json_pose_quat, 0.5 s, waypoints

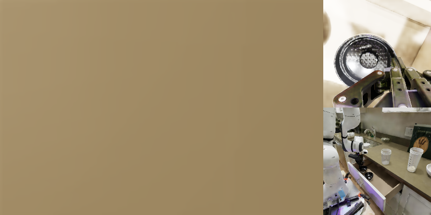R 301 214 90, -9 0 -100, -35 94 3, 4. Camera -300 -953 882, 49 75 -44, 84 -55 0
{"arm": {"position": [0.301, 0.214, 0.090], "rotation": [0.043, 0.176, -0.983, -0.009], "gripper": 0.004}}

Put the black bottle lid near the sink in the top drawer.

{"arm": {"position": [0.298, 0.216, 0.076], "rotation": [0.040, 0.171, -0.985, -0.005], "gripper": 0.022}}
